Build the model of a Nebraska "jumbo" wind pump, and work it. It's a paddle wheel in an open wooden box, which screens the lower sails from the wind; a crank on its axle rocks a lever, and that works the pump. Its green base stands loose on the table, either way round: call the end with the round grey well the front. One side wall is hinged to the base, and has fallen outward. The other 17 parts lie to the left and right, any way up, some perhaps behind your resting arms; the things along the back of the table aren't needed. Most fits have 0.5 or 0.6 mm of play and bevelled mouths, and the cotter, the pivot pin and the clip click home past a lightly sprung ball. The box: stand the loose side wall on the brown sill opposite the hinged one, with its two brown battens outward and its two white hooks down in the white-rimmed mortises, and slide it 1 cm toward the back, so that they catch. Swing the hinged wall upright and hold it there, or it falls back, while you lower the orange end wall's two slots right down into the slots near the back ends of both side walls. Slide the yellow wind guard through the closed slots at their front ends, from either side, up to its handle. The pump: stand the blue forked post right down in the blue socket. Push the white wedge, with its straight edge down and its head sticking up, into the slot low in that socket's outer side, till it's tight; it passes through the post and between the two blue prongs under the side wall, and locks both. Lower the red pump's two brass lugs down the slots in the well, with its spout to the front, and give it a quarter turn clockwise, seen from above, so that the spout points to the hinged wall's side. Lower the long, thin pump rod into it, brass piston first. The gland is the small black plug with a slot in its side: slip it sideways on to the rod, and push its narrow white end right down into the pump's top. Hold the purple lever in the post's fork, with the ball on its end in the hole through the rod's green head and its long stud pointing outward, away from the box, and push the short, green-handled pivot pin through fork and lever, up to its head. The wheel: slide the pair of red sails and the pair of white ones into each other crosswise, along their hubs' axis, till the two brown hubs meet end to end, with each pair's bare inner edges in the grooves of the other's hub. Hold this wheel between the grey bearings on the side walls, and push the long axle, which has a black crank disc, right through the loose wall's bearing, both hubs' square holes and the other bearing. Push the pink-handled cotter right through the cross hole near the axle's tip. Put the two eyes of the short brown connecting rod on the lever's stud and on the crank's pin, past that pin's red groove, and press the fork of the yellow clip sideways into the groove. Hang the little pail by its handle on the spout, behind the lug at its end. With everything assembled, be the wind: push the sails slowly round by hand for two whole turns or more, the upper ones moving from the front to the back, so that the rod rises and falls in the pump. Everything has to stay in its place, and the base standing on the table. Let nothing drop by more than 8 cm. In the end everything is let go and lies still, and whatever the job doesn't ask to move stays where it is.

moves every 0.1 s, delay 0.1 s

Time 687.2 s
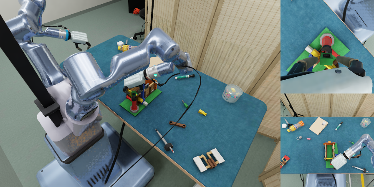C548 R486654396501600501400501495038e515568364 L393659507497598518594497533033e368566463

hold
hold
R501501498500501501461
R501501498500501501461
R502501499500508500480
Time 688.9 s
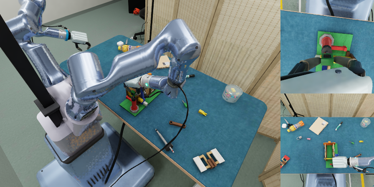C548 R486654396501600501422500563024e523553342 L393659507497598518594497533033e368566463

R502501499499504500490
hold
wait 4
R501501499500500500520
R501501499500500500520
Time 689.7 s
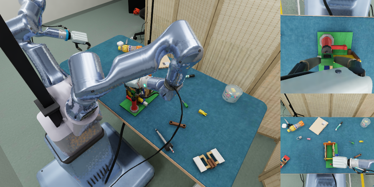C548 R486654396500600500424500565028e523553339 L393659507497598518594497533033e368566463

R500500499500500500517
R499499501500500500505
hold
hold
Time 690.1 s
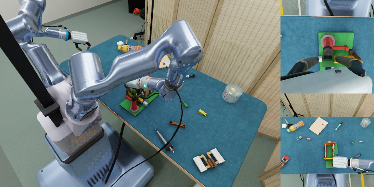C548 R487655395501600500424501566034e523552339 L393659507497598518594497533033e368566463

hold
R499491501
R499484501
R500481500
R500481500
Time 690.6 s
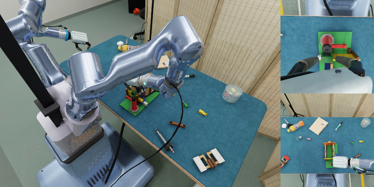C548 R486650396500600500425500566034e522549338 L393659507497598518594497533033e368566463

R500489500
R500496500
hold
hold
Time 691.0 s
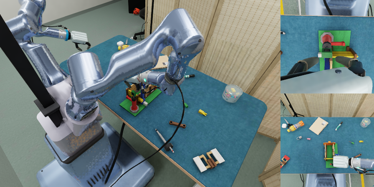C548 R486646396500600500425500567034e521545335 L393659507497598518594497533033e368566463

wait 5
R505493495501507503500
R510487490502514506500
R515491489502518508500
R516497490502519508500
R517501490501519508500
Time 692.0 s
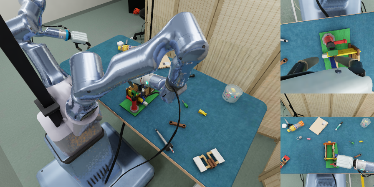C548 R491644392492600504440492580034e522546329 L393659507497598518594497533033e368566463

R517502490501519508500
R518504492502519507500
R518505492502519508500
R518506493502519508500
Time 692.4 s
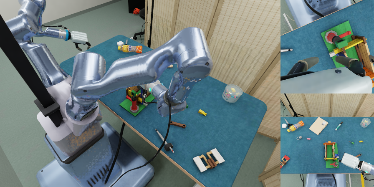C548 R498645388483598509464485592034e523550320 L393659507497598518594497533033e368566463

R519507494502518508500
R520508495502518508496
R522508496502519508500
R523509497502519508500
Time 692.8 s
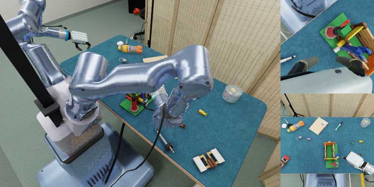C548 R507648386474595518494480598034e524557314 L393659507497598518594497533033e368566463

R524509498502519507500
R525510499501519507500
R525510499501519508500
R525511500502518508500
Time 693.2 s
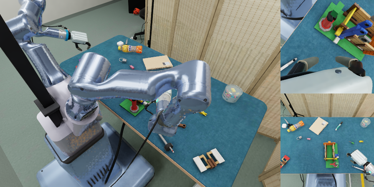C548 R517652386470592527522479595034e524564310 L393659507497598518594497533033e368566463

R526511501502518507500
R527512502502519507500
R528512503502519507500
R529513503502519508500
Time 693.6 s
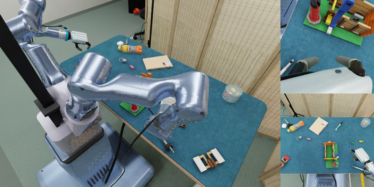C548 R526656387469588536544480587034e524569309 L393659507497598518594497533033e368566463

R530513505502518508500
R531514505501518507500
R530515506501518507500
R530515509502518508500
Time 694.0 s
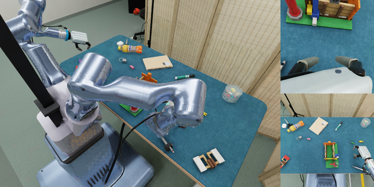C548 R540661389471583547570485570034e524576311 L393659507497598518594497533033e368566463

R531516509502518508500
R532516510502518508500
R531516511501518507500
R519511508501511505500
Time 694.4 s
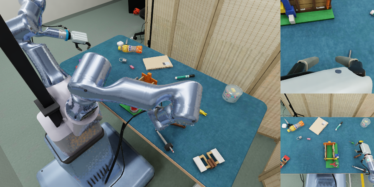C548 R553667393476580555585491551034e525582316 L393659507497598518594497533033e368566463

R518512509501510505500
R523515508501512505500
R521513509501511505500
R514513507501508504500
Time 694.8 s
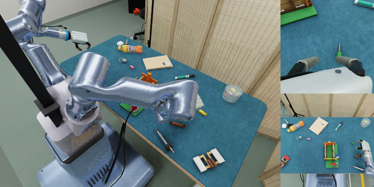C548 R561672396479578559592496538034e524586321 L393659507497598518594497533033e368566463

R511513506501506503500
R509512505501505503500
R507510504500504502500
R506508503500504501500
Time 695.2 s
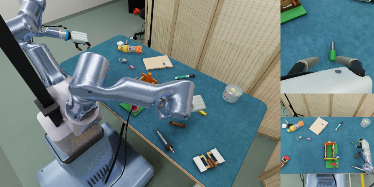C548 R565676397481577561595498532034e524589325 L393659507497598518594497533033e368566463

R505507502500503502500
R505506502500503502500
R505506502
R503507503500502501500
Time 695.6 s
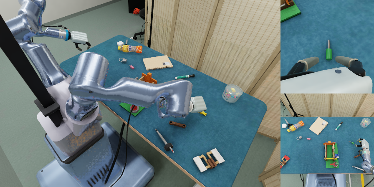C548 R567678398482576562596499529034e523590326 L393659507497598518594497533033e368566463

R503505502
R501503501
hold
hold
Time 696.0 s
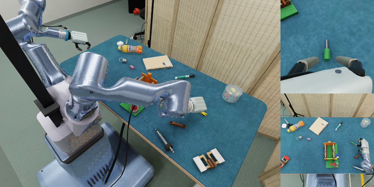C548 R567679398482576562596500528034e522592328 L393659507497598518594497533033e368566463

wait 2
R500510502501501501500
R500518503
R497520503
R497514501
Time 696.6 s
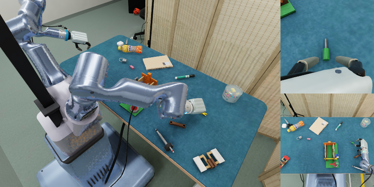C548 R567685400482575563596500527034e521596329 L393659507497598518594497533033e368566463

R498511502
R499509503
R498508504
R498507504
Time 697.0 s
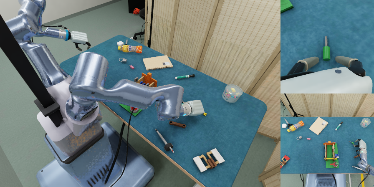C548 R567688400482575563596500527034e519600331 L393659507497598518594497533033e368566463

R498507504
R498507504
R498506504
R499504502
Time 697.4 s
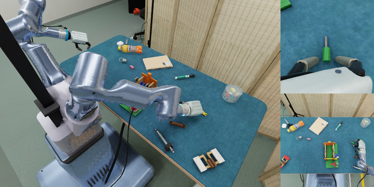C548 R567691401482575563596500527034e518602332 L393659507497598518594497533033e368566463

R499501501
hold
hold
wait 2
R500500501500500500467
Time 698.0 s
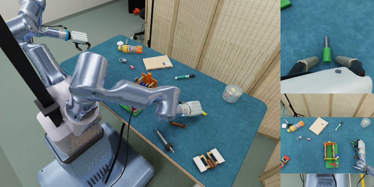C548 R566691402482575563596501527025e517602332 L393659507497598518594497533033e368566463

R500500500500500500467
R500500500500500500489
R500500500500500500489
R500500500500500500489
R500485500
R500470500
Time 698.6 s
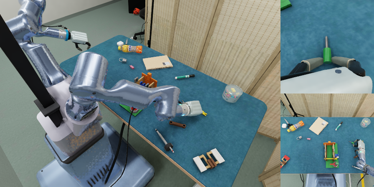C548 R565690402481576562596501528015e518601332 L393659507497598518594497533033e368566463

R504475499
R504490500
hold
hold
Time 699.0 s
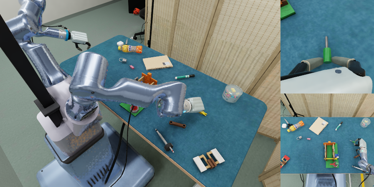C548 R567683402482576563596500527015e521595328 L393659507497598518594497533033e368566463

hold
R499486488504496496490
R500472475507492492490
R502469465508490489490
R498472467509490488490
R489477473509489489490
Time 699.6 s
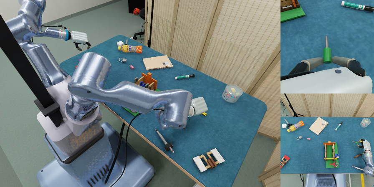C548 R565672392482569571591484538015e521594317 L393659507497598518594497533033e368566463

R485478477509489489490
R482479481508489488490
R478480484509489488490
R471481491510489489490
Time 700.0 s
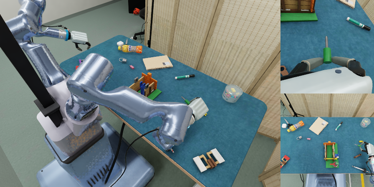C548 R558663385480561577580465548015e518596307 L393659507497598518594497533033e368566463

R468482494510489489490
R466483499509490491490
R466485501508491491490
R472489502507493493490
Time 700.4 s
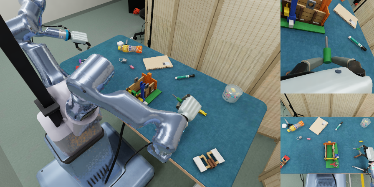C548 R544656384477554581567448553015e514601305 L393659507497598518594497533033e368566463

R472491503506494494490
R470491505506493494490
R469491506506493494490
R480495504504496496490
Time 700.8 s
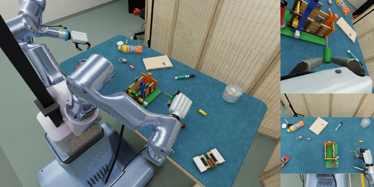C548 R533652386474549583557438554015e511605305 L393659507497598518594497533033e368566463

R484498504503497497490
R485499504503497497490
R484499504503497497490
R487499503502498498490
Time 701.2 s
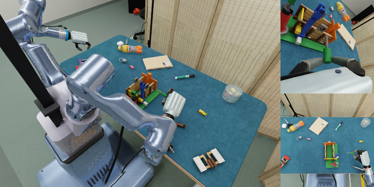C548 R526651388473547584552434554015e509609307 L393659507497598518594497533033e368566463

R489500503502498498490
R491500502502498499490
R492500502502498499490
R492499502
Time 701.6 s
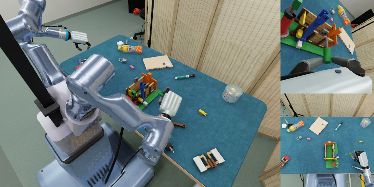C548 R523651389472546584549431554015e507611308 L393659507497598518594497533033e368566463

R492499502501499498490
R493499502
R496499501
R498499500
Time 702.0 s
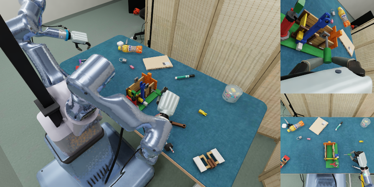C548 R521651390472546584548430554015e507612308 L393659507497598518594497533033e368566463

hold
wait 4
L496504497498492497511
L493507494497485495511
L490510491496481494514
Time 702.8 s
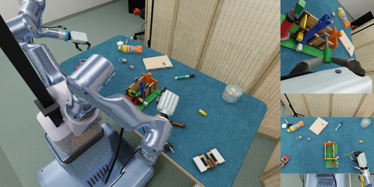C548 R521651390471545584548430553015e507612308 L392660506499599516591494542037e367566463

L490509491495481494512
L490509491495481494516
L491509491496481494512
L491509491496481493515
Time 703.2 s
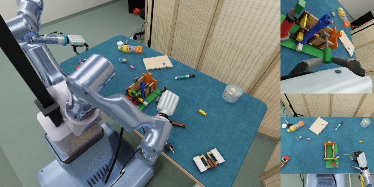C548 R521651390472545584548430553015e507612308 L388664503505599510573490567055e365568462

L491509490495481493512
L491509490495481494516
L492509491496481494512
L492509491496481493516
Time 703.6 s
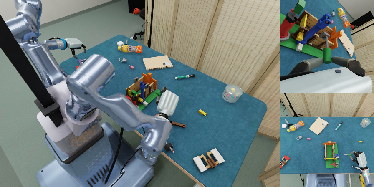C548 R521651390472545584548430553015e507612308 L385666500510599507555488583069e362571461

L492510490496481493512
L491510490496482494516
L492510490495482494512e490510495
L491509491495481494510e490510495
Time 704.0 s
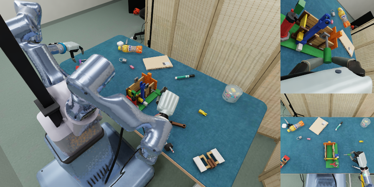C548 R521651390472545584548430553015e507612308 L382670497519598505527490596088e360575460

L491509491496481493506
L491510490496481493500
L492510490496481493500
L492509491496483494500
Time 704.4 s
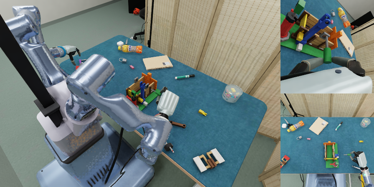C548 R521651390472545584548430553015e507612308 L378674494526596506501494600090e357579459

L493507492496486495500
L494506493497488496500
L497503496499493498500
L498504496498493498500
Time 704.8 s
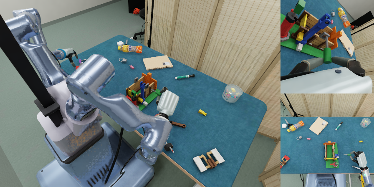C548 R521651390472545584548430553015e507612308 L377675492530595507487497599090e357581458

L497504496498491497500
L496505494498490496500
L496505494498491497500
L497504496498495499500
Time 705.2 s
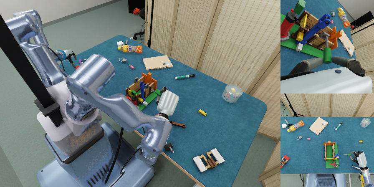C548 R521651390472545584548430553015e507612308 L375677490532594508475500597091e357583457

L499501499
hold
hold
hold
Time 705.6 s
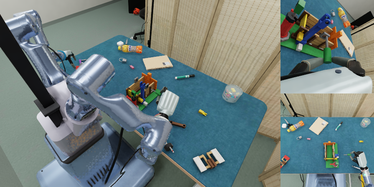C548 R521651390472545584548430553015e507612308 L375677490532594508474501597091e357584457

hold
L501507500
L501514500
L502518498
L501517498500499499500
L500511498
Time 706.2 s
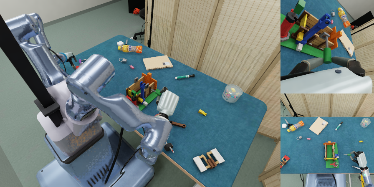C548 R521651390472545584548430553015e507612308 L375682491533594509474500596091e357588456

L500509499
L500509500
L501509499
L501508498
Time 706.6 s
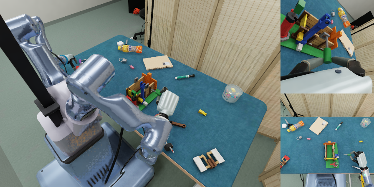C548 R521651390472545584548430553015e507612308 L375686491533594509473500596091e358591455

L500508499
L500509499
L500507499
L500504498
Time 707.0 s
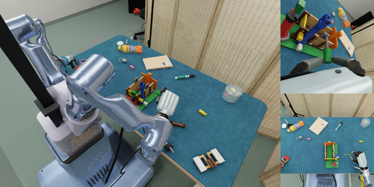C548 R521651390472545584548430553015e507612308 L375688490533594509473500596091e358593455

L500501499
hold
hold
L500500500500500500460
L500500500500500500460
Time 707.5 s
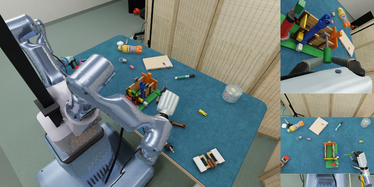C548 R521651390472545584548430553015e507612308 L375689490533594509473501596069e358593455

L500500500500500500460
L500500500500500500460
L500500500500500500460
L500500500500500500460
